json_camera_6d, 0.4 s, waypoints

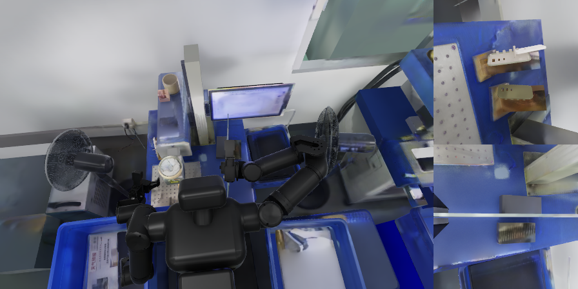R 60 109 1174, 2 2 100, 100 0 -2, 4. L -385 183 1358, 17 -45 88, 98 15 -12, 107. Camera 1384, -2 -46 -89
{"right": {"position": [0.060, 0.109, 1.174], "rotation": [0.003, -1.000, 0.024, 1.000, 0.003, -0.023], "gripper": 0.004}, "left": {"position": [-0.385, 0.183, 1.358], "rotation": [0.074, -0.881, -0.467, 0.982, 0.145, -0.118], "gripper": 0.107}}

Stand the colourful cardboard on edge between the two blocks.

{"right": {"position": [0.052, 0.112, 1.196], "rotation": [0.001, -1.000, 0.026, 0.999, 0.000, -0.044], "gripper": 0.000}, "left": {"position": [-0.385, 0.183, 1.358], "rotation": [0.074, -0.881, -0.467, 0.982, 0.145, -0.118], "gripper": 0.107}}
